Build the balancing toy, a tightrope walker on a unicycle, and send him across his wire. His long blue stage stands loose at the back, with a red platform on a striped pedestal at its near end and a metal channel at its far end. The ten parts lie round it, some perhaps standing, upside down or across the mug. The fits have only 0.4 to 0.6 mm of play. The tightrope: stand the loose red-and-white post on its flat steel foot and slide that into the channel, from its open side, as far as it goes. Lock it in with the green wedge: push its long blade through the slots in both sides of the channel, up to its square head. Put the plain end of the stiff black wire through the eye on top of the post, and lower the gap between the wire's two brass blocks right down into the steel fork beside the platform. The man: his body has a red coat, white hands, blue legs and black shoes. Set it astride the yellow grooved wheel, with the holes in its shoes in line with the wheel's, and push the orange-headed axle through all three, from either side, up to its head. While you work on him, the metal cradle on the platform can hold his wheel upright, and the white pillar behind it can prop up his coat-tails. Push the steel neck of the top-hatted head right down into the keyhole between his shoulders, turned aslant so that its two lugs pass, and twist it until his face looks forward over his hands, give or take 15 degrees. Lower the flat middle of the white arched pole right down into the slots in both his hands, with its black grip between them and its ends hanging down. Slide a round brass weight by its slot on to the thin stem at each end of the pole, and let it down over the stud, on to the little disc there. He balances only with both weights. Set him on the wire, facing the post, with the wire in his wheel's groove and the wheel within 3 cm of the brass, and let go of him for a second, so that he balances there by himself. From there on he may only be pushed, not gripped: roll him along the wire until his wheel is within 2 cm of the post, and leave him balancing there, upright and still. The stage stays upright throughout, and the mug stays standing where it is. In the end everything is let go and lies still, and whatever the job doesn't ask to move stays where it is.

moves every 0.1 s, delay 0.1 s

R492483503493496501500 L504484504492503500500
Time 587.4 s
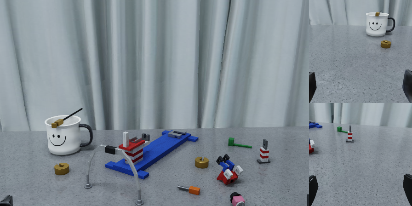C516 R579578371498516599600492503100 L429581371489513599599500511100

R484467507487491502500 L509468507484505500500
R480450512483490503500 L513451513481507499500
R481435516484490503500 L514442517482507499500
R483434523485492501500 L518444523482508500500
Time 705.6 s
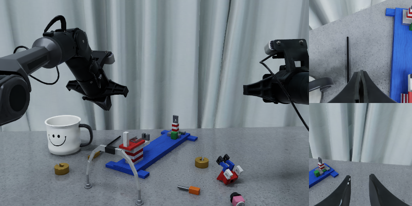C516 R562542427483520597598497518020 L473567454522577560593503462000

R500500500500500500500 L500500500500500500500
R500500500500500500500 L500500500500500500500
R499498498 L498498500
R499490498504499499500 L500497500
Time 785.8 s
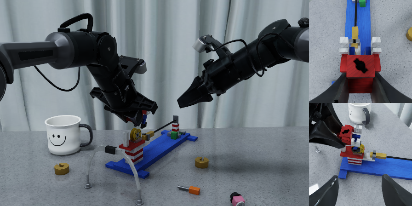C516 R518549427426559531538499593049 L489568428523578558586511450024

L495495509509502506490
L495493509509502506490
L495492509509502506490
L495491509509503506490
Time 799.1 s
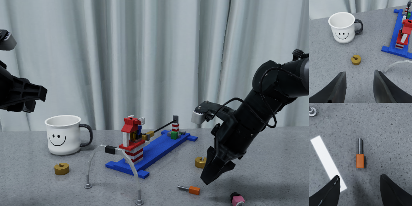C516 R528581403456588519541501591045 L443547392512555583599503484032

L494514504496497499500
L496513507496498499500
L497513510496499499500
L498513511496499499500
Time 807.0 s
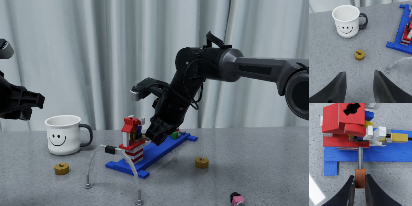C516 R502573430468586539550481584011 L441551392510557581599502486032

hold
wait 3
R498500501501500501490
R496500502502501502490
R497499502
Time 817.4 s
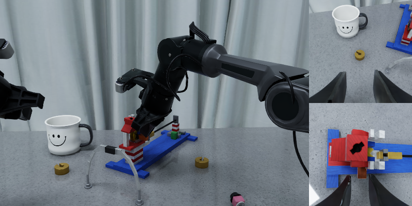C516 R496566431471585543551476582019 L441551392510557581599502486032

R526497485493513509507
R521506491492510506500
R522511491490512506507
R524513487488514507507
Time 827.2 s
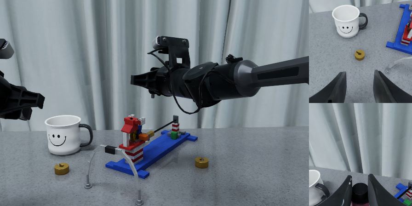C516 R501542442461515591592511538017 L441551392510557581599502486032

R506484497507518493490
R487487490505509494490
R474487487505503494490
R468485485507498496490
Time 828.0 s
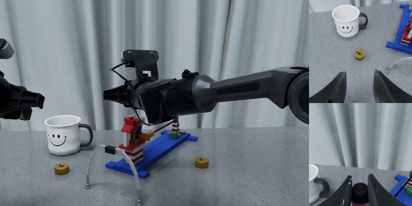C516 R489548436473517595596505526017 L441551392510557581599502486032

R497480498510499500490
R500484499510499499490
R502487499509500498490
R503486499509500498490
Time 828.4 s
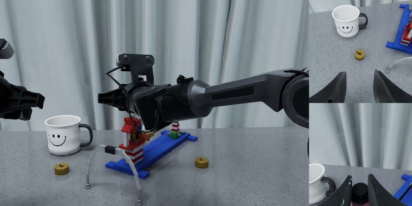C516 R487550435471516594596507528017 L441551392510557581599502486032

R504484500509501498490
R505482500509501498490
R505482500509501497490
R505485500508501497490
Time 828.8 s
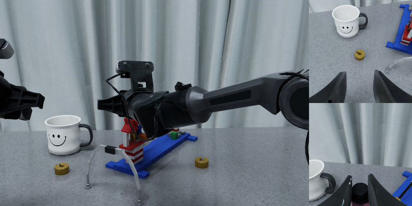C516 R486553435471516594596506529017 L441551392510557581599502486032

R505487500508501497490
R505486500508501497490
R505486500507501497490
R505486500507501496490
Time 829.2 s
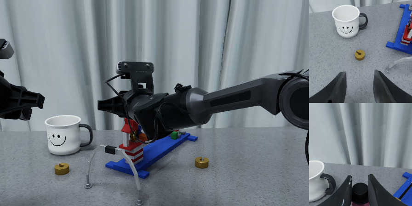C516 R486553435471515594596506529017 L441551392510557581599502486032

R505486500507501496490
R505486500507501497490
R505486500507501497490
R504487500506501497490
R503488500504501499490
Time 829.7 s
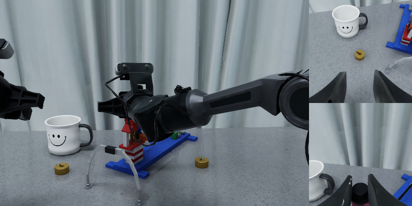C516 R486553435471513595596503529017 L441551392510557581599502486032

R503488500503500500490
R502489500
R501490500
R502492500
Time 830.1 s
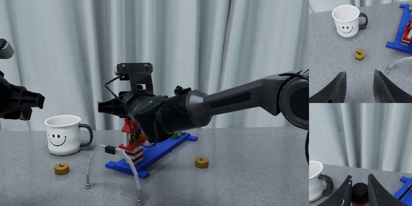C516 R487552435471512595596501529017 L441551392510557581599502486032

R502493500
R501495500
R501497501
hold
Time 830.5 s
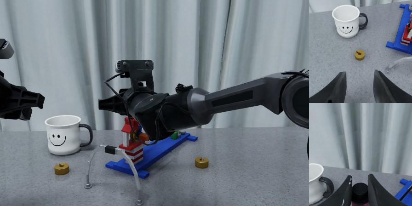C516 R487550434471511595596502529017 L441551392510557581599502486032

hold
hold
hold
hold
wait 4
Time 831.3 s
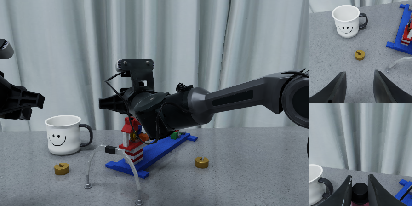C516 R487550435471510595596502529017 L441551392510557581599502486032

R500503500
R500505500
R501507500499500500490
R501509500
R501509500
R501508500
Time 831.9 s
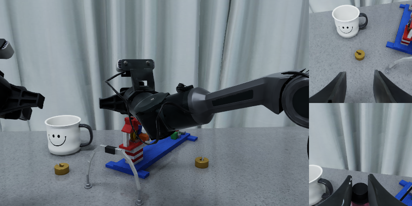C516 R487550435471510595596502529017 L441551392510557581599502486032

R501508499
R500508499
R501507499
R501505500
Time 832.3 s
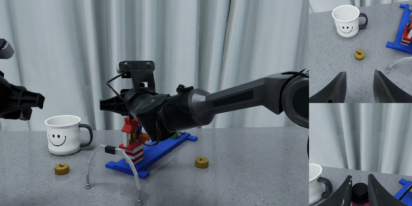C516 R487551435471511595596502529017 L441551392510557581599502486032

R500503500
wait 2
R500502500
R499502499
R499502499
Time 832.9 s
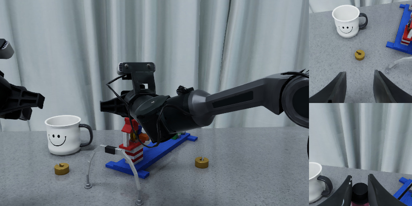C516 R488552435471511595596502529017 L441551392510557581599502486032

R499502499
R499503499
R499503499
R499504499
R499504499
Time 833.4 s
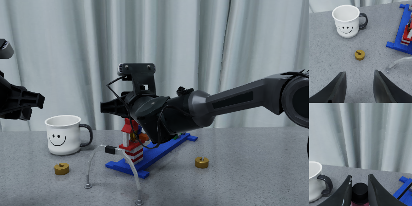C516 R488552435471511595596502529017 L441551392510557581599502486032

R499504500
R499505500
R499504500
R499504500
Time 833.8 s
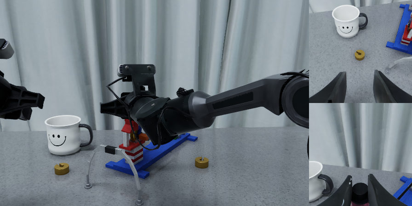C516 R487553434470511595595503530017 L441551392510557581599502486032

R500504500
R500503500
R500503500
R500502500
hold
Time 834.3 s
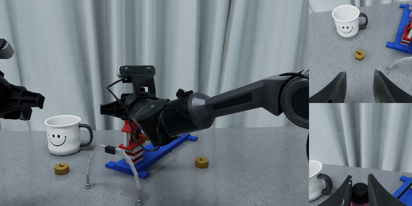C516 R488553435471511595596502529017 L441551392510557581599502486032

hold
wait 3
R499501501499500500490
R499502501498500499490
R498502501
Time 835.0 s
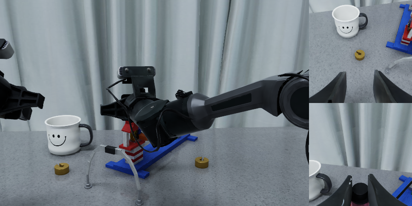C516 R488554435471511595596502529017 L441551392510557581599502486032

R498501501
R497500500
R496501500
R497502500
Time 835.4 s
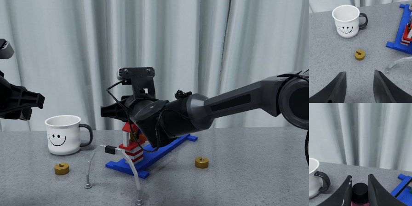C516 R488555435472512595596501528017 L441551392510557581599502486032

R497503501
R497505501
R498506501
R498505501
R499503500
R499503500
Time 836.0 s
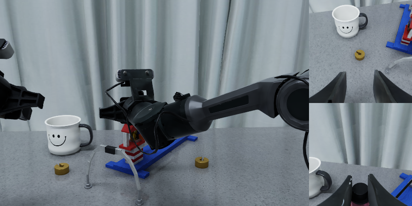C516 R487556435471512595596501529017 L441551392510557581599502486032

R499503500
R499503500
R498503500
R498502499
R499502500
R499502500
R500502500
R499502500
R499502500
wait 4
R496500499500494500490
R492499498501489500490
R492500497500487500490
R494500497500486500490
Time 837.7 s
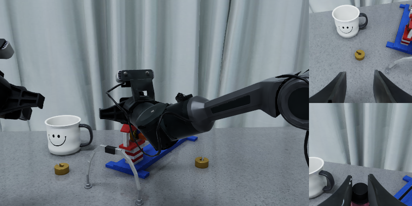C516 R486555435466511594594500534017 L441551392510557581599502486032

R495500496499487500490
R496500496498487501490
R496500496498488500490
R497500496498488501490
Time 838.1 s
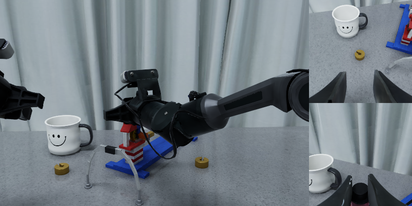C516 R486555435454511588589499546017 L441551392510557581599502486032

R498500496499489501490
R499500496499489501490
R499500496499490501490
R499500496498490501490
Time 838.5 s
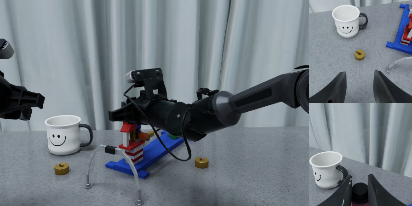C516 R486555435443511581582498557017 L441551392510557581599502486032

R499500496498490501490
R500500496498490502490
R500500496498490502490
R500500496498491502490
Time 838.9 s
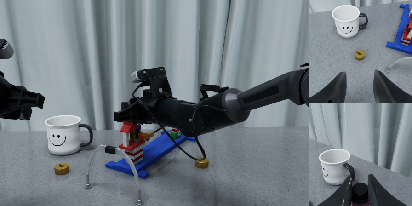C516 R485555435434512574574497567017 L441551392510557581599502486032

R500500496498491502490
R499500496498491503490
R499500497497490503490
R500501498497490503490
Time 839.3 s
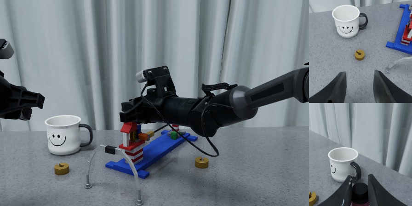C516 R486555435426513566566496575017 L441551392510557581599502486032

R500501499497490503490
R499501499497491504490
R500501500497491504490
R500501500496491504490
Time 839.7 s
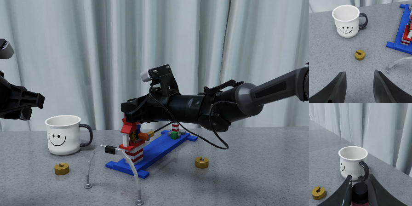C516 R485555434418514556556494583017 L441551392510557581599502486032

R500501500496491504490
R500501500496491504490
R500501500496491504490
R500501501495491504490
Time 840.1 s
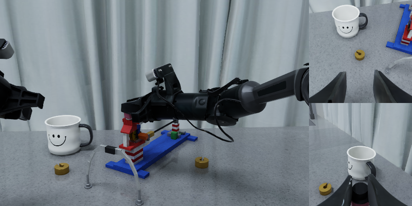C516 R485555434412515546545494589017 L441551392510557581599502486032

R502500504495493505490
R503499507496496505490
R504499508496498505490
R503499508496501505490
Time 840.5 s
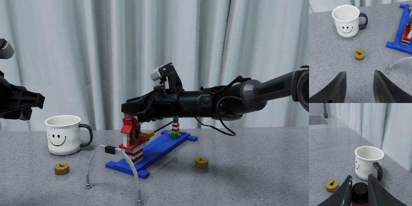C516 R485555434408515536535493593017 L441551392510557581599502486032

R503499508495503506490
R504498508495504506490
R504499508495504506490
R503499508495504506490
R503499508495504505490
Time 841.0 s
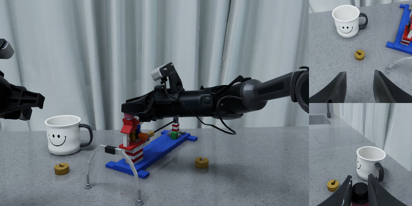C516 R485555434407515534534494594017 L441551392510557581599502486032

R503499507496503504490
R503499505497503503490
R503499504499502502490
R501499502
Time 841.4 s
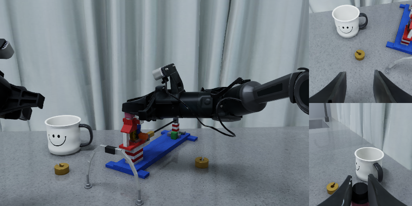C516 R485555435408513536536499593017 L441551392510557581599502486032

hold
hold
hold
hold
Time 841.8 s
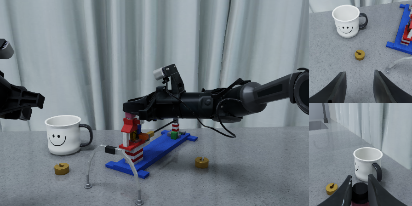C516 R486556436408512537537500593017 L441551392510557581599502486032

R500499500500500500514
R500500500500500500513
R500500500500500500509
R499496499
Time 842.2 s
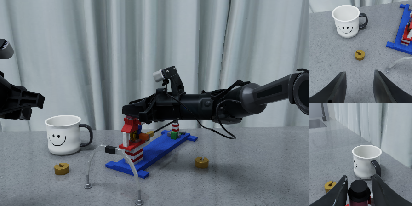C516 R486558436408514537538500593028 L441551392510557581599502486032

R499490497
R499488497
R499489497
R499490497
R499490497
R499491497
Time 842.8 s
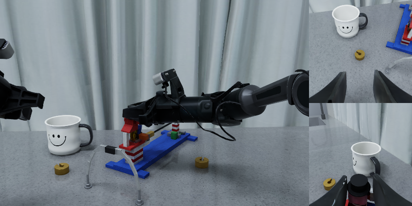C516 R486559436409515538538501592028 L441551392510557581599502486032

R499494498
R499497499
hold
hold
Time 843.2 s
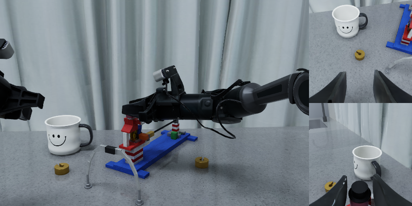C516 R486557436408513537537500593028 L441551392510557581599502486032

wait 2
R512498494
R523494488501500500500
R532483493504505502500
R535474502507510503500
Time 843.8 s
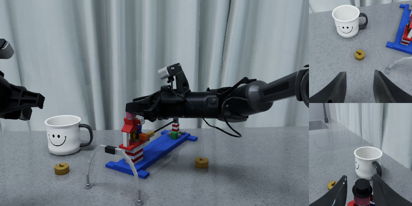C516 R490554434408512537537499593028 L441551392510557581599502486032

R530470512510516504500
R527471520511520505500
R527478525510523503500
R528484526508524502500
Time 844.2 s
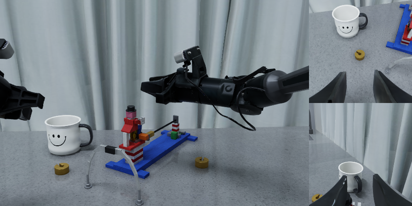C516 R499541436414501552551489585028 L441551392510557581599502486032

R530491524505525500506
R531495521504525498506
R532503517500524496505
R532509514497523494500
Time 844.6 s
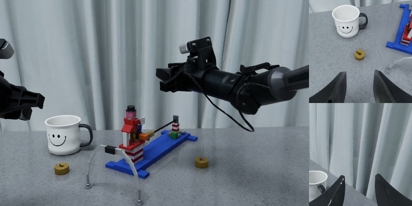C516 R509536443433496574573485566034 L441551392510557581599502486032

R527520506492520491500
R521528500488516488500
R509536489484508487500
R499540481482502487500
